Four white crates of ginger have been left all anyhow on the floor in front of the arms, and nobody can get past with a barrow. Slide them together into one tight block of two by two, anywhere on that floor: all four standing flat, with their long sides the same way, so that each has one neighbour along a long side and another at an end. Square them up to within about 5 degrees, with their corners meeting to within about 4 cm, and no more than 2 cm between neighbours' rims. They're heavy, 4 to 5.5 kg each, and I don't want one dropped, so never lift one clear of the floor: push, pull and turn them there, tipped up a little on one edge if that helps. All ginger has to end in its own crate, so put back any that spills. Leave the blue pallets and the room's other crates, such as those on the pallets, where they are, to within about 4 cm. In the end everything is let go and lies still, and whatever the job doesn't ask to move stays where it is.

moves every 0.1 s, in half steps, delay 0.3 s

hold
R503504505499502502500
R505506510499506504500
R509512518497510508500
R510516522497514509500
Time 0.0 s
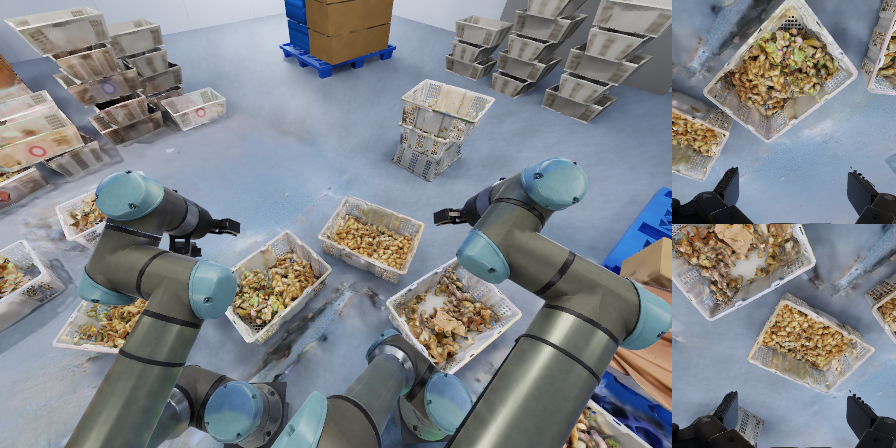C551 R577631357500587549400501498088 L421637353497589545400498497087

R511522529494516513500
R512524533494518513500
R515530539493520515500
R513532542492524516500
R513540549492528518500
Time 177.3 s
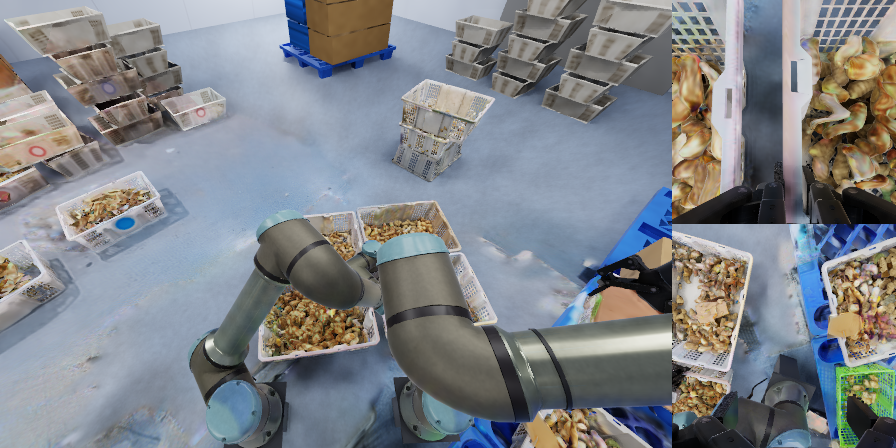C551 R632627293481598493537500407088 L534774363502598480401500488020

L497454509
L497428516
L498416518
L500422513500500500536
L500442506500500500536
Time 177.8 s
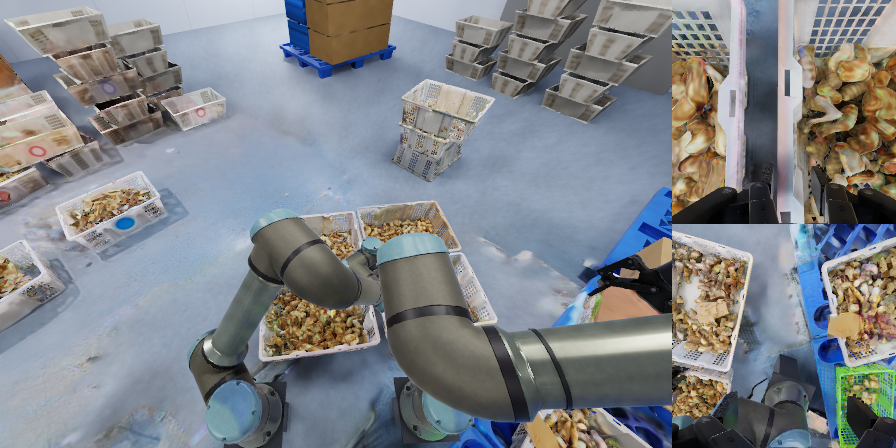C551 R632627293481598493537500407088 L533767364502598480401500488034

L500472500500500500535
L500488500500500500522
L500500500500500500509
hold
hold
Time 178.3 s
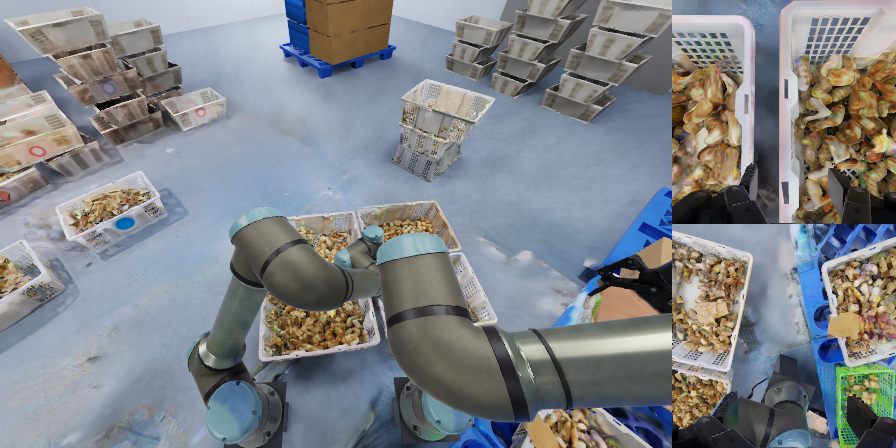C551 R632627293481598493537500407088 L533756366502598480401500488070

L481502506500494500500
L431510524503478503500
L356518541504454506500
L284524549508430509500
L227528536510410509500
L192528508511398512500
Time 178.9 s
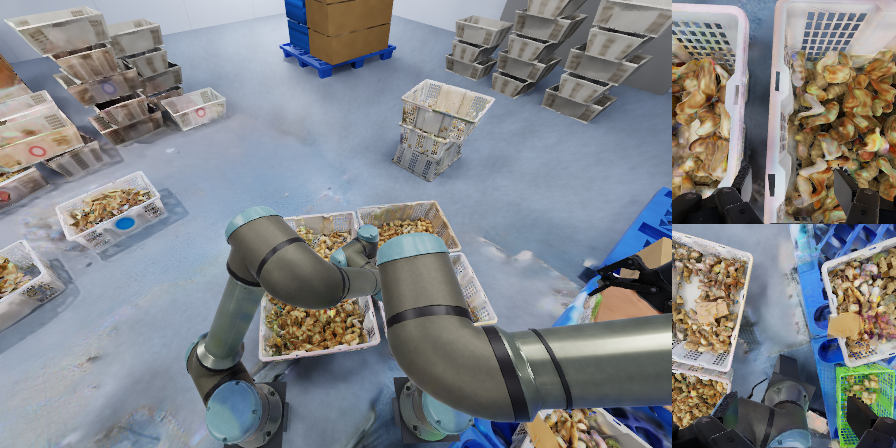C551 R632627293481598493537500407088 L522757370503598481403498476070

L296516494506432506500
L294512466506430508500
L275510434508420509500
L299508438506430508500
L330502423506434506500
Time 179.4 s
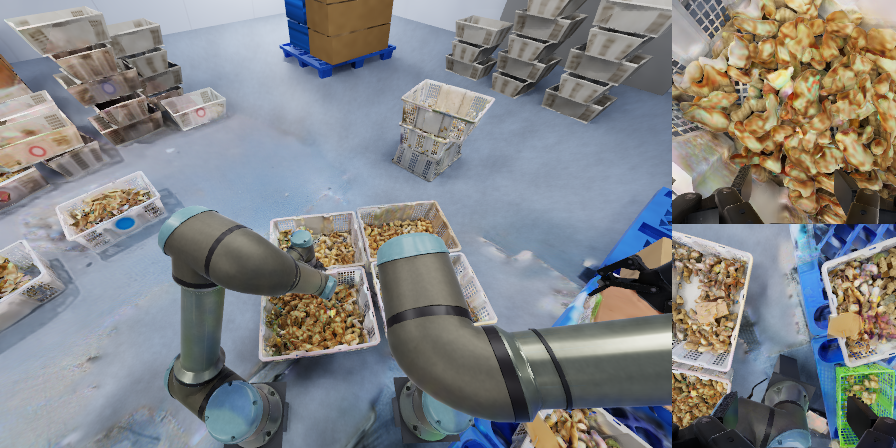C551 R632627293481598493537500407088 L471762373505599490433496426070

L334500403506430508500
L300500365507412511500
L360496388506434506500
L418496424503458503500
L465498465502482501500
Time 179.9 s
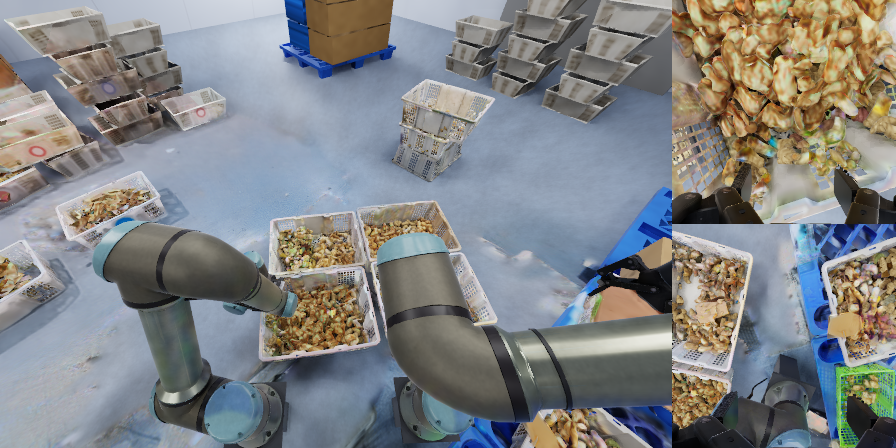C551 R632627293481598493537500407088 L425764354502600497487498401070

L492498491
hold
hold
hold
L501512498
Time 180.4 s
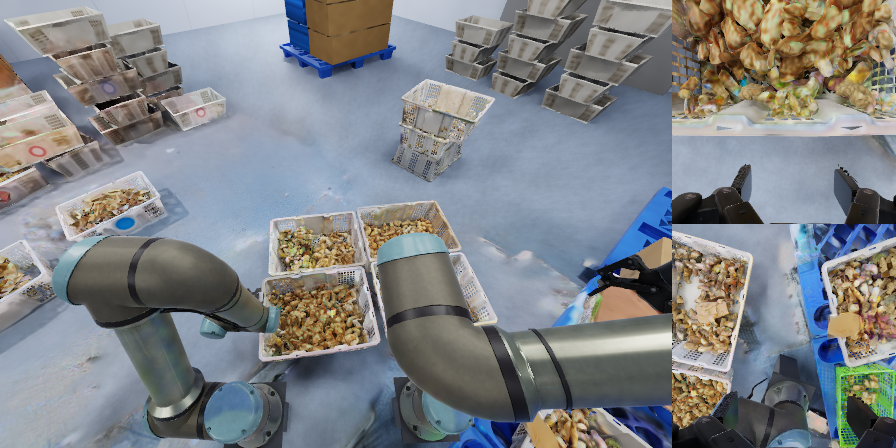C551 R632627293481598493537500407088 L411763341500600500512500401070

L503524499
L504532499
L504524499
L502520501
L500516500
L500516500
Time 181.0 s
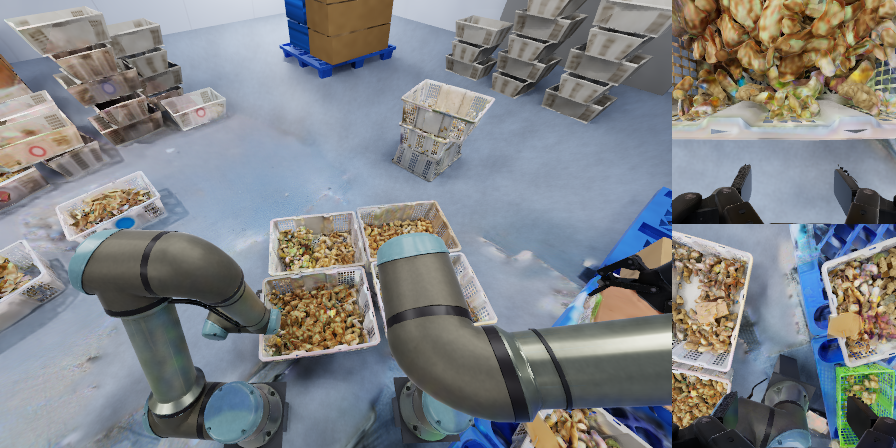C551 R632627293481598493537500407088 L411767341500600500512500401070

L500512500
L500512500
L499512502
L499512502
L499512502
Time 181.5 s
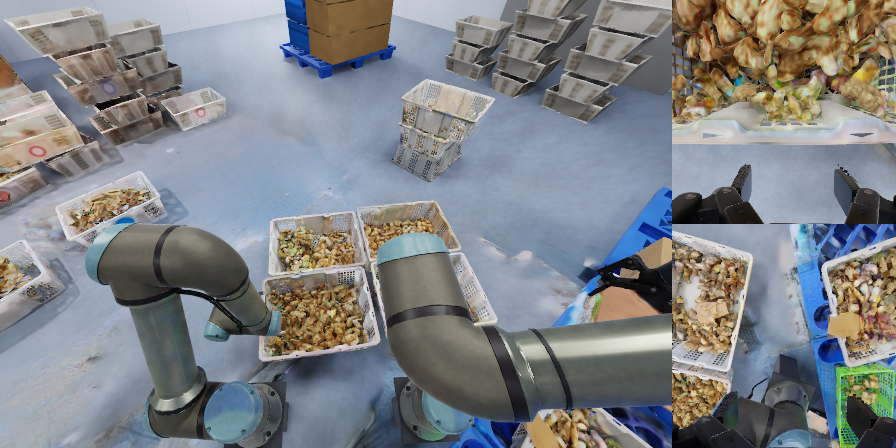C551 R632627293481598493537500407088 L411770341500600500512500401070

L500512500
L500512500
L500512500
L502512501
L501508503
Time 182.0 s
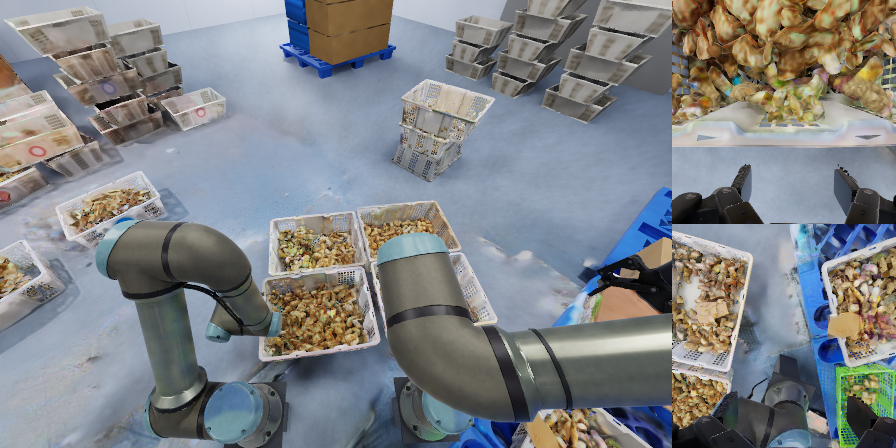C551 R632627293481598493537500407088 L411772341500600500512500401070

L501506503
L499508502
L500510500
L500508500
L502504501
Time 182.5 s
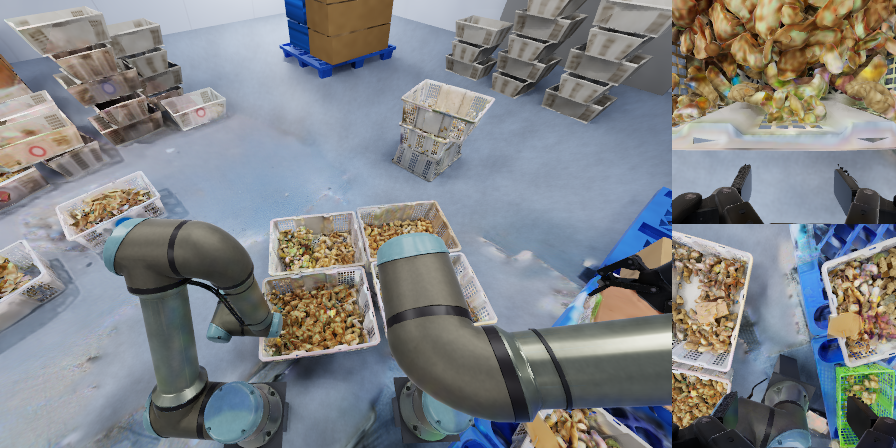C551 R632627293481598493537500407088 L411774341500600500512500401070

L502504501
L504506501
L504506501
L504506501
L504504501
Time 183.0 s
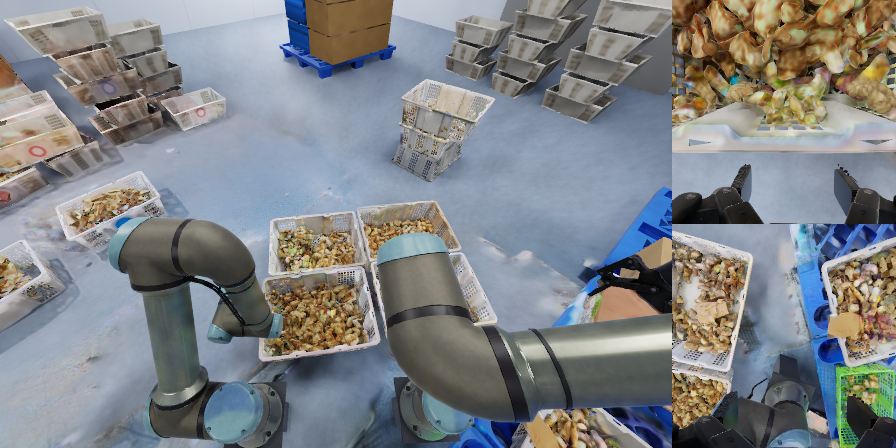C551 R632627293481598493537500407088 L411776341500600500512500401070

L504504501
L504504501
L504506501
L504506501
L506504502
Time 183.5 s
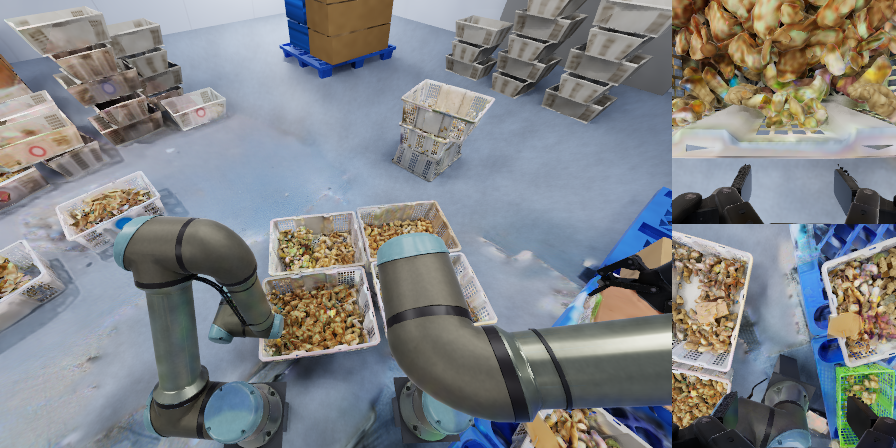C551 R632627293481598493537500407088 L412777341500600500512500401070

L506502502
L506502502
hold
hold
hold
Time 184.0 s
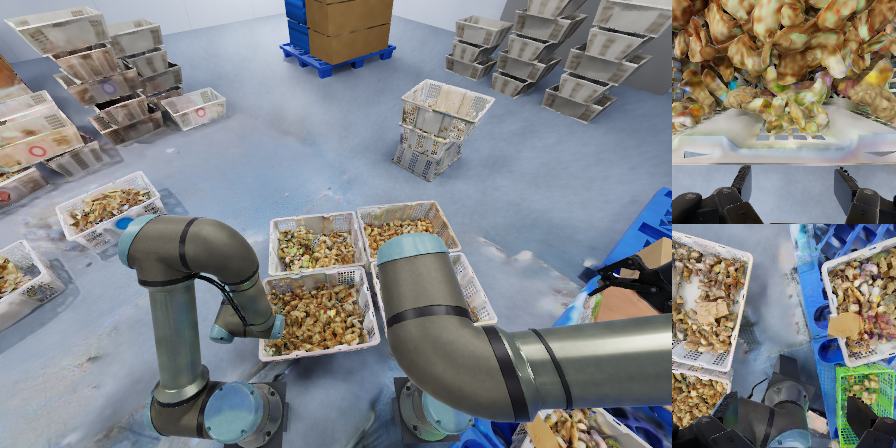C551 R632627293481598493537500407088 L413777341500600500512500401070

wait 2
L504500501
L506500502
L506500502
L506500502
L506498502
L506498502
L504498501
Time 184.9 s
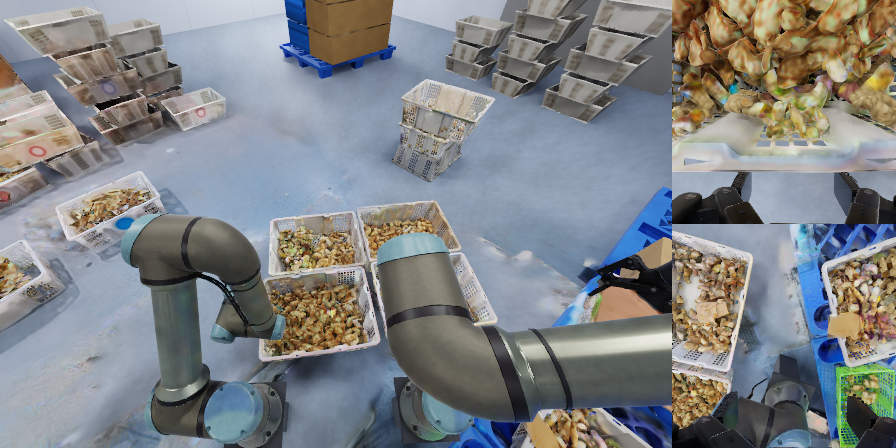C551 R632627293481598493537500407088 L414777342500600500512500401070

L504498501
L506498502
L506498502
L506498500
L504498499
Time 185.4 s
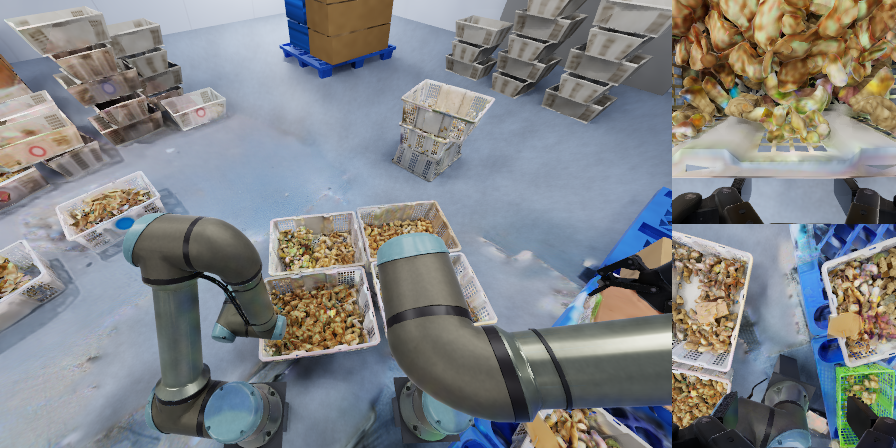C551 R632627293481598493537500407088 L415777342500600500512500401070

L506496500
L508498501
L510500501
L510502501
L510500501
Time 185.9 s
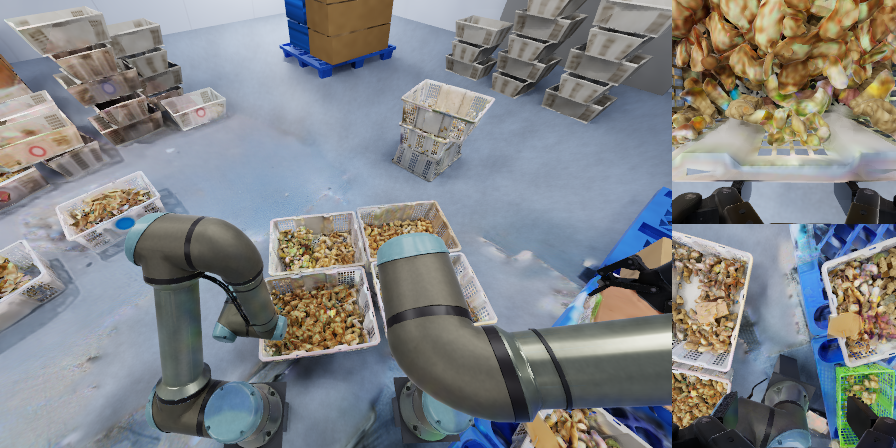C551 R632627293481598493537500407088 L416777342500600500512500401070

L510498501
L514500502
L512500502
L516500503
L514498502
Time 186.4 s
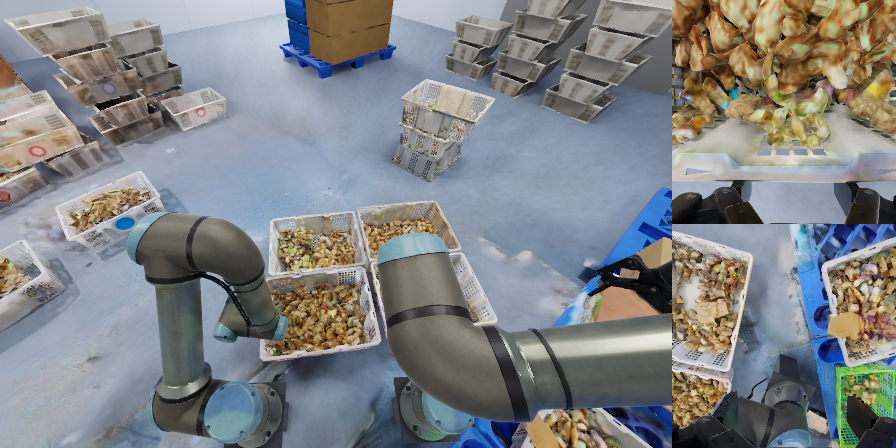C551 R632627293481598493537500407088 L417777342499600500512500401070

L520498504
L510498501
L514496502
L512496502
L516496503
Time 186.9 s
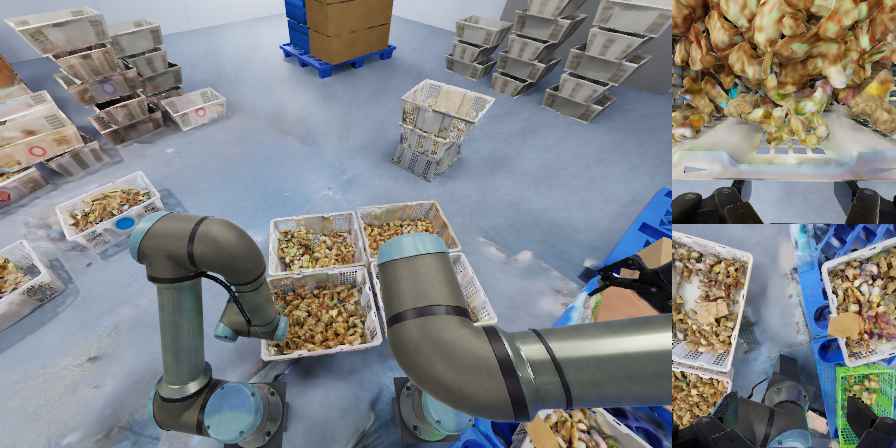C551 R632627293481598493537500407088 L418777342500600500512500401070

L510496501
L515496501
L516496501
L510498501
L512498502
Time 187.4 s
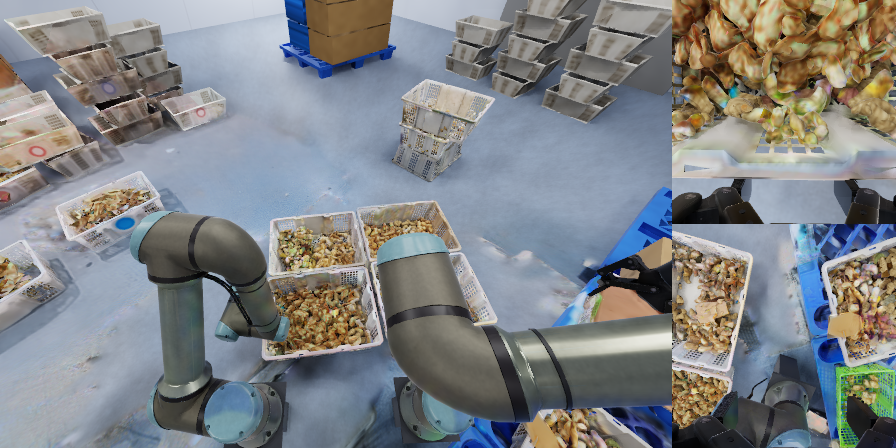C551 R632627293481598493537500407088 L420777343500600500512500401070

L512496502500498500500
L512498502
L516498503
L508500503
L508498503
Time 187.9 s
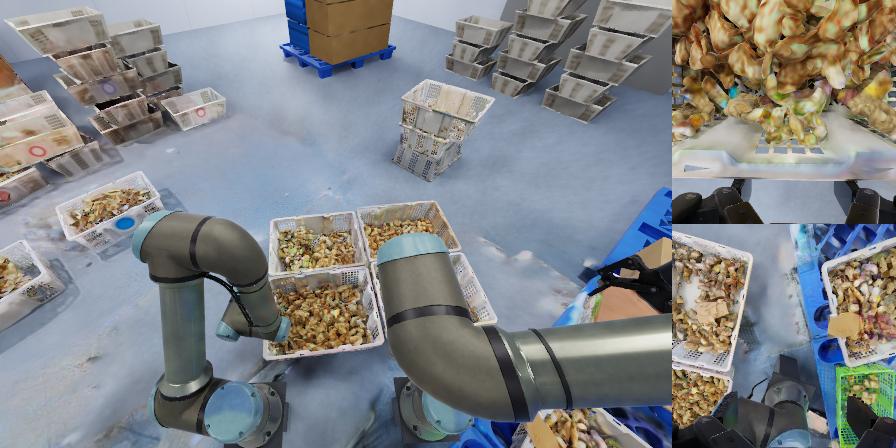C551 R632627293481598493537500407088 L420777343499600500513500401070

L509498503
L509498503
L509496503
L509496503
L509496503
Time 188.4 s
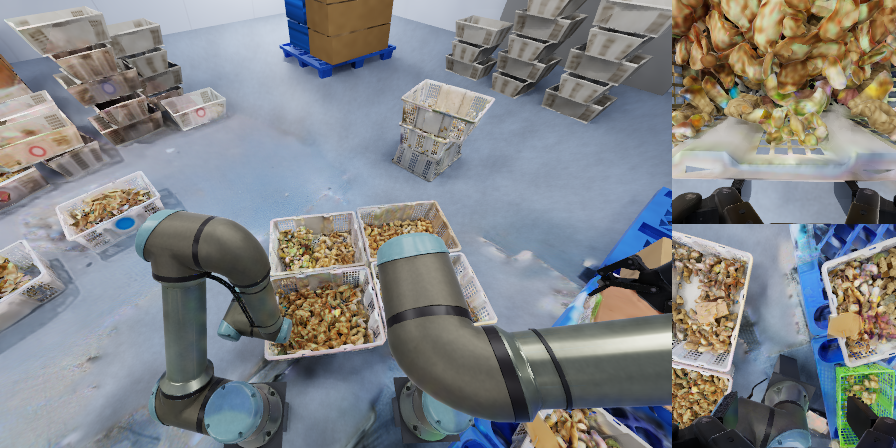C551 R632627293481598493537500407088 L421777343499600500513500401070

L508498503
L506498502
L504496501
L502496501
L500498500
L498500499
L498502499
hold
